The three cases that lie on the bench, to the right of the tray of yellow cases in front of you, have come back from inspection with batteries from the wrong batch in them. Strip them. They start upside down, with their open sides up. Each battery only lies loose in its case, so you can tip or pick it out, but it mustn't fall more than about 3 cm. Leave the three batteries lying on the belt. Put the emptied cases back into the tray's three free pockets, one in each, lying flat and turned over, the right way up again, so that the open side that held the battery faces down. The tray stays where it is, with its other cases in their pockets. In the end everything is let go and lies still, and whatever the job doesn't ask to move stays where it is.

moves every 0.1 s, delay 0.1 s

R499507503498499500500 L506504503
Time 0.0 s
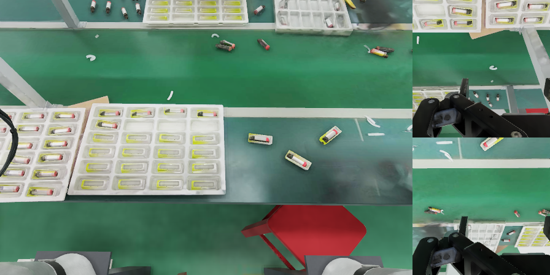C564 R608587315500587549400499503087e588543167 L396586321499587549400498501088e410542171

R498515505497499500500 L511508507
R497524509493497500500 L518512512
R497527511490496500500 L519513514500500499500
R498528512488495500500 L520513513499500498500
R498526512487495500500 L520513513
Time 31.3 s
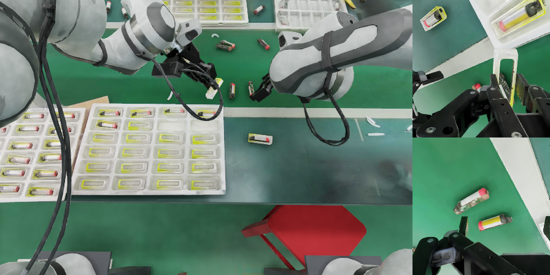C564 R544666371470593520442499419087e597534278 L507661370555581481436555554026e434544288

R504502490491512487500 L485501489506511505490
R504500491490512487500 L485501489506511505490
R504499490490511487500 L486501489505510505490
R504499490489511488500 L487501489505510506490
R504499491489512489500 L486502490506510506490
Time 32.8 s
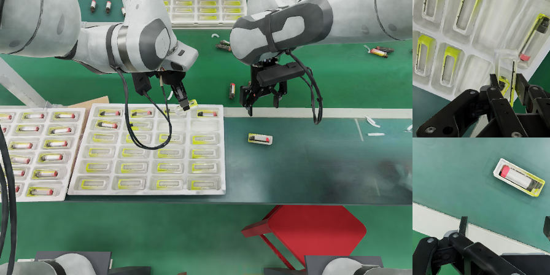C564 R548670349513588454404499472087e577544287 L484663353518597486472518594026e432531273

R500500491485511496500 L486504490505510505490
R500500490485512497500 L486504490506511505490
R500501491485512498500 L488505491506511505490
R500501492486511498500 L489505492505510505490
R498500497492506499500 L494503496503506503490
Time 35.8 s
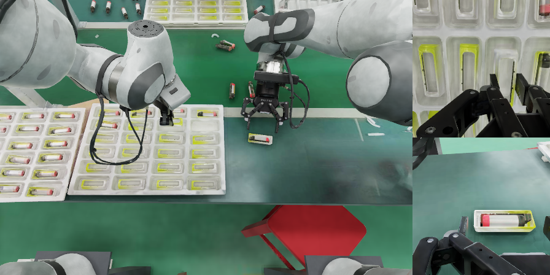C564 R547677334487548413401501515087e582572304 L473672345500600499502501600026e432529269

R498505495 L501505501
R498504496 L500505501
R498504495 L500506501
R498504496 L501506501
R498504496 L501505501
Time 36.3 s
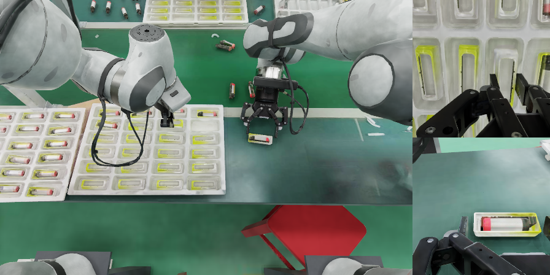C564 R546680332487548413401501515087e581571304 L473675345500600499502501600026e433530270

R498504496 L501506501
R498503497 L500505500
R498501499 L500503501
hold
hold
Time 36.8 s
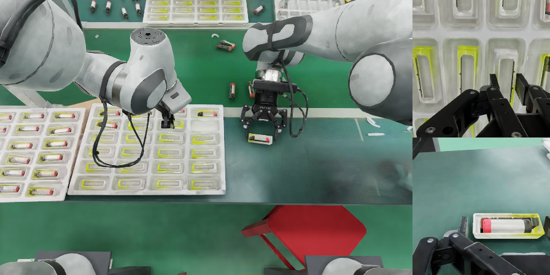C564 R546681331487548413401501515087e581571304 L473676345500600499502501600026e434530271

hold
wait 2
R500500500500501501460 L500500500500500500516
R500500500500501501460 L500500500500500500516
R501500500500500500460 L500500500500500500516
R500499500500500500460 L500500500500500500508
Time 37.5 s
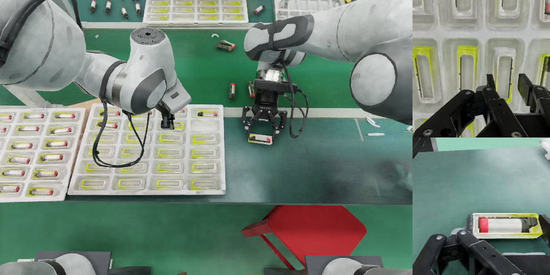C564 R546681331485547413401500517076e582570304 L473676345500600499502501600042e433530270

R500494501500500500460 L500492500
R501489502500500500460 L500485500
R501485502504497499490 L502478500500499500500
R501486502508494499490 L504477501499498500500
R501488502512491499490 L511483505497495498500
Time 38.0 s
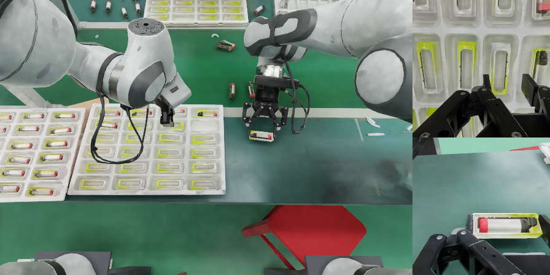C564 R546675332490553416401499512076e581565301 L474669346501600499501501600042e432529269

R502489504513489499490 L516487508496492496500
R504492507514489499490 L519493511495490495500
R505493509515489500490 L519497511494489495500
R506496511515489501490 L521498512494489495500
R506498512514489501490 L521498512494489495500
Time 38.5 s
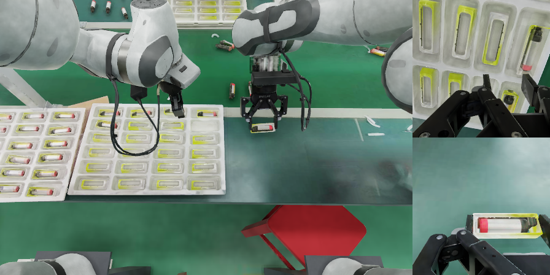C564 R547671337506574433400500491076e578550293 L484664351511599491483511598042e433530271

R504500513514489502490 L521498511495489495500
R504501513514489503490 L520498512494489494500
R505501512514489503490 L520498512494489494500
R506501513514489503490 L520498512494489495500
R505502513514489504490 L521498512495489495500
